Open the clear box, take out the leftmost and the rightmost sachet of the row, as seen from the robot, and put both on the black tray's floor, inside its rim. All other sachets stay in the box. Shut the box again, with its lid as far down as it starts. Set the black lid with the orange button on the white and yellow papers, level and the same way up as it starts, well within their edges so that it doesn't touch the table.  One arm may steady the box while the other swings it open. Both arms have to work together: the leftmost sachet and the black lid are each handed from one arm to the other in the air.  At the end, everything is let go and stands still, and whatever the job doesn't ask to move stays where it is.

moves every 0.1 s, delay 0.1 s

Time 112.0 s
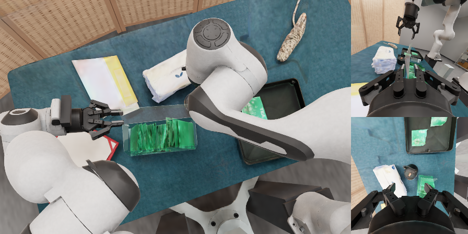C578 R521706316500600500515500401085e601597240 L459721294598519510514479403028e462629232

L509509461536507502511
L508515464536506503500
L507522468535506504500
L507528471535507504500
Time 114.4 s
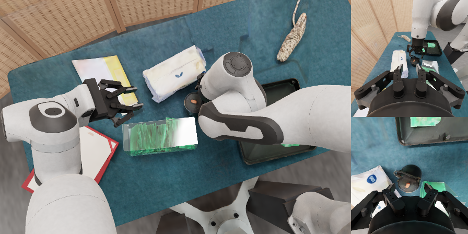C578 R524742313481598498513501401085e595604253 L475698305574557534540504408041e488596203

R493505504 L497504495497494498500
R493501505 L498502498497495497500
R493500504 L500499500498497498500
R494500504 L501498501
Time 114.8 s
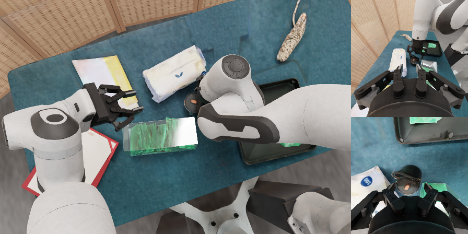C578 R524744313481598498513501401085e594605254 L475699303573558536544501410041e489596201

R495501503 L501497502
R496502502 L502497502
R498502501 L501498501
R499502499 L501498501
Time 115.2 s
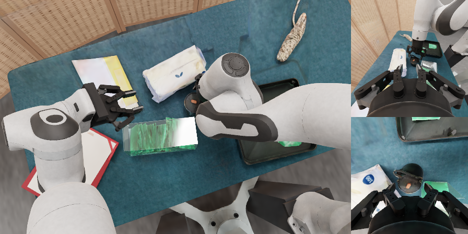C578 R522744314480598498513501401085e593605255 L475699303573557537545499411041e489596201

hold
hold
R501499499
R501498499
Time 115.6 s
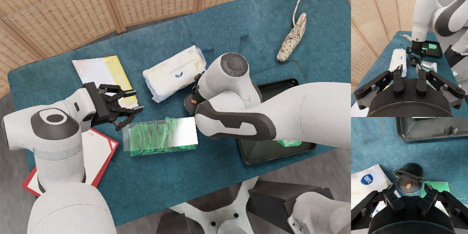C578 R522745314480598497513500401085e593606255 L475698303573557537545500411041e489595201

R502498499
R502498499
R502498499
R502498500
R501498500
R501498500
R501498500
R501498500
R501498500
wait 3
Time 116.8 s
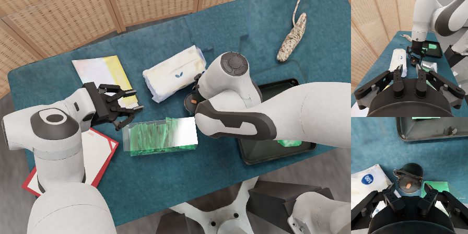C578 R522745314480598497513500401085e593606255 L475698303573557537545500411041e489595201

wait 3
R499505499
R497509498
R496514498
R494518498
R493522499
R492524500
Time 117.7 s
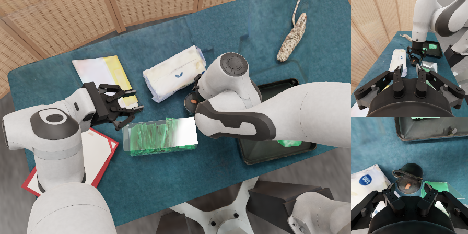C578 R522746313480598496513499401085e593606256 L475698303573557537545500411041e489595201

R491519502
R491515504
R491513503
R491512502
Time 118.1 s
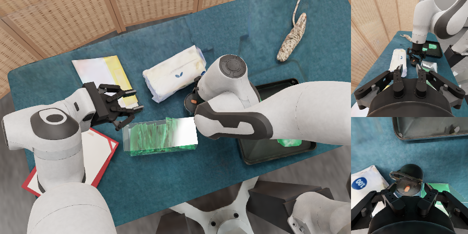C578 R522748313480598496513498401085e592608257 L475698303573557537545500411041e489595201

R492512502
R492512502
R492511502
R494509501
R497506500
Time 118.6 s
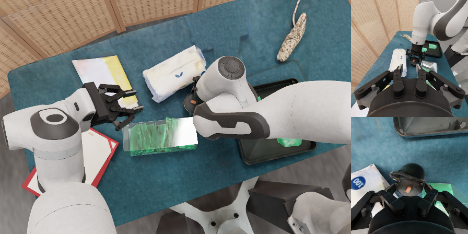C578 R521750314480598497513500401085e591609258 L475698303573558537545500411041e489595201

R499502501
R501497503
R502493505
R503493504
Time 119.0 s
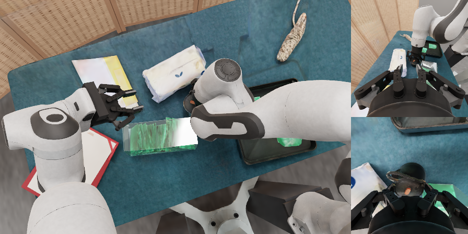C578 R519753313480598496514499401085e589610259 L475698303573558537545500411041e489596201

R503494503
R504495501
R503496499
R503496498
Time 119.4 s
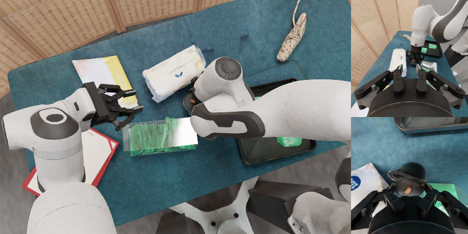C578 R519752314479598497513500401085e589610259 L475698303573558537545500411041e489596201

R503497497
R503499496
R503500496
R503501496
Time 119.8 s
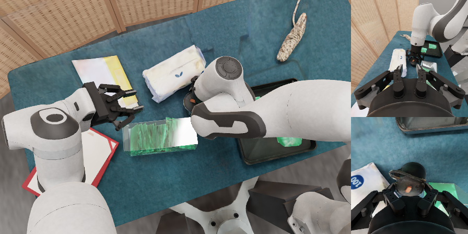C578 R520751314479598498513500401085e590610259 L475698303573557537545500411041e489596201

R502500497
hold
hold
hold
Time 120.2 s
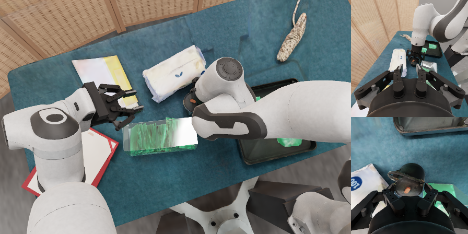C578 R520751314480598498513500401085e590609259 L475698303573557537545500411041e489596201

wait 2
R500500500500499500460
R500500500500499500460
R500501500500499500460
R500502500499500500460
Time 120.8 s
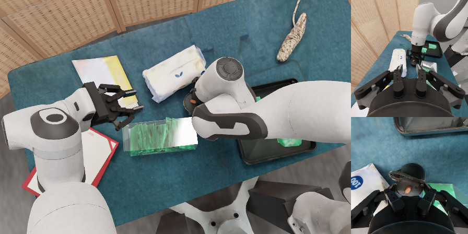C578 R520751314480598498513500401079e590609258 L475698303573557537545500411041e489596201

R499502500500500501460
R499501500500500501460
hold
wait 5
R501490501
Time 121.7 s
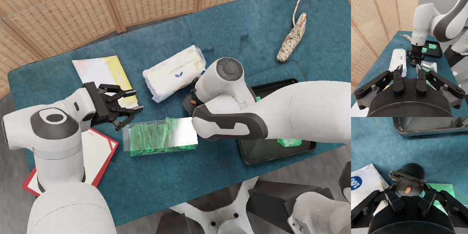C578 R520751313480598497513500401079e590609258 L475698303573557537545500411041e489596201

R502478502
R502453502
R503429501
R501419498499493500490
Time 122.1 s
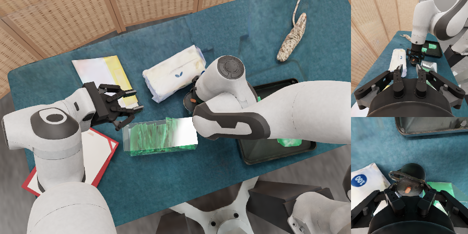C578 R520749314479598498513500401079e591608258 L475698303573557537545500411041e489596201

R500417496500487500490
R497434495500474500490
R495452496500464499490
R492469497499455499490
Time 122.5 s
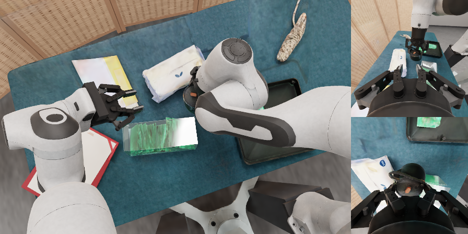C578 R519726313479598495528501404079e599600247 L475698303573557537545500411041e489596201

R489480500499450499490
R487485502500446499490
R485489505500443499490
R483492506500441499490
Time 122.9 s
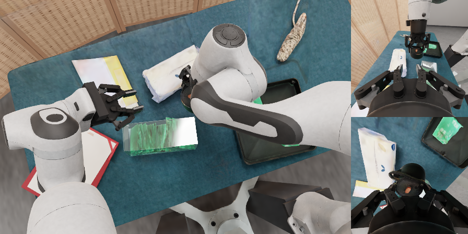C578 R517719311484598486570501429079e600599246 L475698303573557537545500411041e489596201

R482494507500440499490
R482495507500440499490
R482495508500439499490
R483495508500439499490
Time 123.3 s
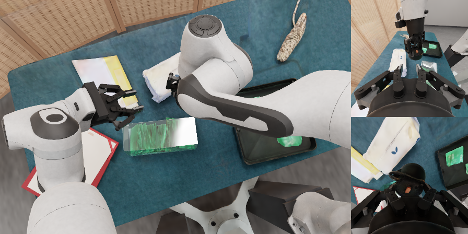C578 R513717310495598480598501481079e597602251 L475698303573557537545500411041e489596201

R483495508500439499490
R483494508500439498490
R483494508500439498490
R483494508500439498490
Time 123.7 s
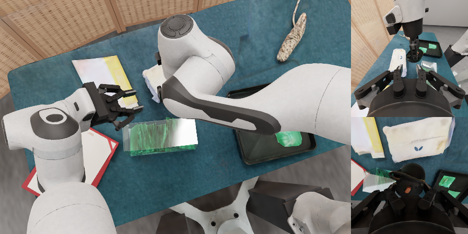C578 R509715309505598481594502534079e593606255 L475698303573557537545500411041e489596201

R483494508500439498490
R488496508501456498490
R492498508501474498490
R497499508501488497490
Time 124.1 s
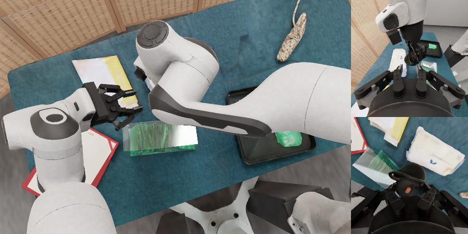C578 R504714309514598487557502582079e590609257 L475698303573557537545500411041e489596201

R500499509501494497490
R501498509501497497490
R500498508501498497490
R500498507
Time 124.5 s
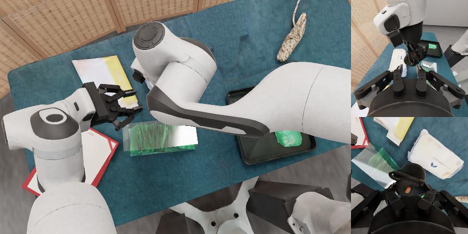C578 R504714310516598488551502586079e589609258 L475698303573557537545500411041e489596201

R499499504
R499500502
hold
hold
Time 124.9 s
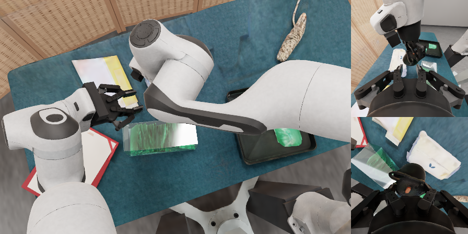C578 R503714311518598489550501586079e588610259 L475698303573557537545500411041e489596201

hold
hold
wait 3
L507509502504500493493
L515518505507499487493
